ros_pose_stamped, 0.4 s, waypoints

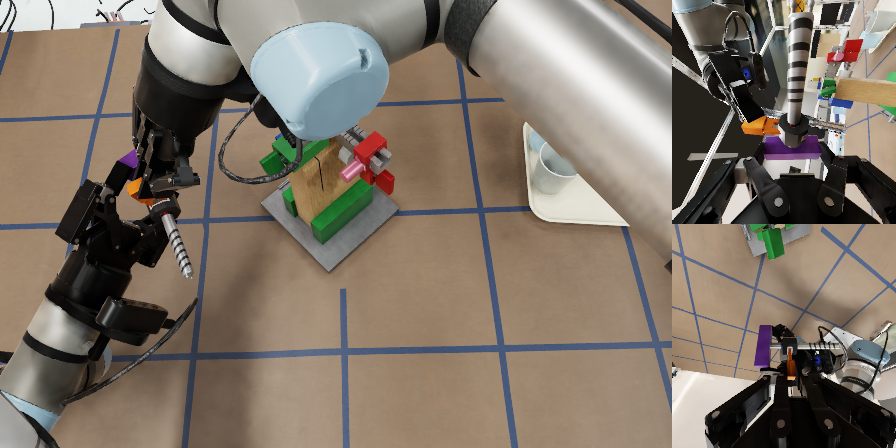R 436 195 345, -24 52 -82, -91 -42 0, 14. L 476 217 292, 85 -47 25, 12 -28 -95, 81. Camera 170 -22 809, 41 3 -91, -2 -100 -4
right_pose: {position: {x: 0.4364, y: 0.1954, z: 0.3451}, orientation: {x: -0.805, y: 0.514, z: 0.251, w: 0.160}}
right_gripper: {position: 0.0142}
left_pose: {position: {x: 0.4764, y: 0.2173, z: 0.2923}, orientation: {x: -0.358, y: 0.499, z: -0.715, w: 0.334}}
left_gripper: {position: 0.0808}

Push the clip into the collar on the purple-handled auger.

right_pose: {position: {x: 0.4368, y: 0.1939, z: 0.3405}, orientation: {x: -0.805, y: 0.514, z: 0.250, w: 0.161}}
right_gripper: {position: 0.0004}
left_pose: {position: {x: 0.4765, y: 0.2174, z: 0.2923}, orientation: {x: -0.358, y: 0.499, z: -0.715, w: 0.334}}
left_gripper: {position: 0.0405}
